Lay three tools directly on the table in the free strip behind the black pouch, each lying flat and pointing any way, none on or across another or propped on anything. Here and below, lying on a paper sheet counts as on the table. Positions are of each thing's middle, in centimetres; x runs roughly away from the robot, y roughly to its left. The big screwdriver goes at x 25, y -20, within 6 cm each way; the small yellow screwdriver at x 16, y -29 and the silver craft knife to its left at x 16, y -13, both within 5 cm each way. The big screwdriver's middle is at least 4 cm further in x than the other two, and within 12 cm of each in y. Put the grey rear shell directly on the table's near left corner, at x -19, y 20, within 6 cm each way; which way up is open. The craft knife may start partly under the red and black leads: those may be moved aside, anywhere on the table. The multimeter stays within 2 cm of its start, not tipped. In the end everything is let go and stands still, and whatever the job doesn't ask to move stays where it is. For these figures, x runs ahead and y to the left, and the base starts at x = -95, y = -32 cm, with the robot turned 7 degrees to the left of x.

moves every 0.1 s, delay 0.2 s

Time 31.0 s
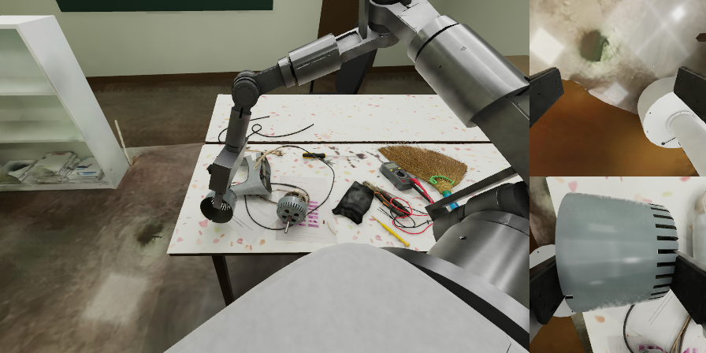C542 R468632366473596495521511597065e560518381 L345647271500600502581499559094e364626225 E464542

hold
hold
hold
hold
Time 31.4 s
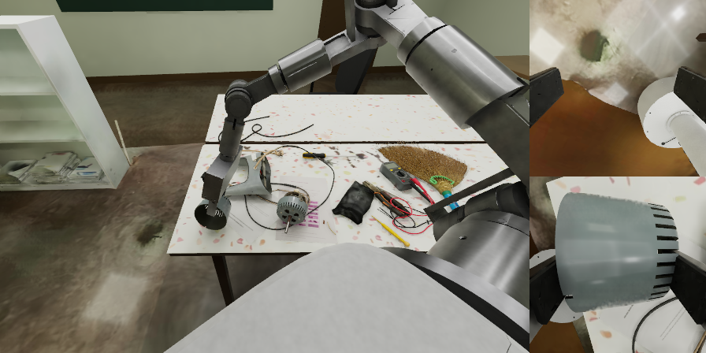C542 R468633365472596495521511597065e556518380 L345647271500600502581499559094e364626225 E464542

R500506500
R500512501
R500514500500501499490
R500514500
R500510500
R500506500
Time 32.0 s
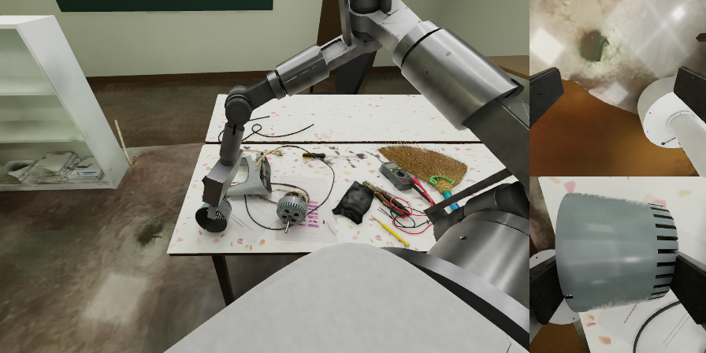C542 R467638366473596495522511597065e555520380 L345647271500600502581499559094e364626225 E464542

R500505500
R500504500501500500529
R500501500501500500529
R500500500500500500521
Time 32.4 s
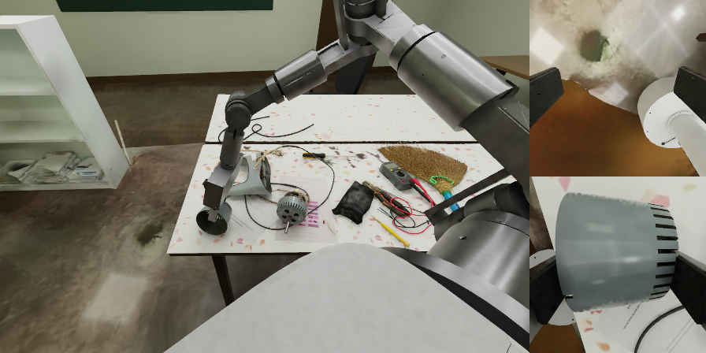C542 R467641366473596495523511597083e554521381 L345647271500600502581499559094e364626225 E464542

hold
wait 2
R506478501
R512457502
R512452504
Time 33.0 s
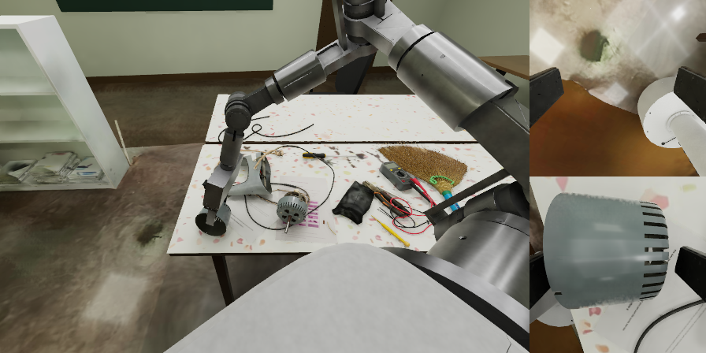C542 R469639366474596495522511597093e556519380 L345647271500600502581499559094e364626225 E464542

R512457503
R521458499500500500460
R529455496500500501460
R518473498500500501460
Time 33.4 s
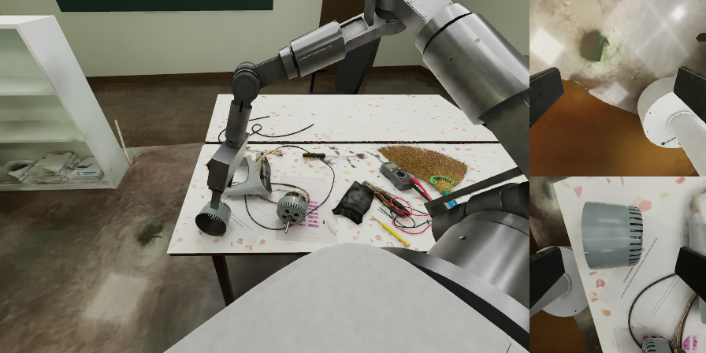C542 R475620366474596496523511597075e565510378 L345647271500600502581499559094e364626225 E464542

R504492500500500500475
R500500500500500500489
hold
hold
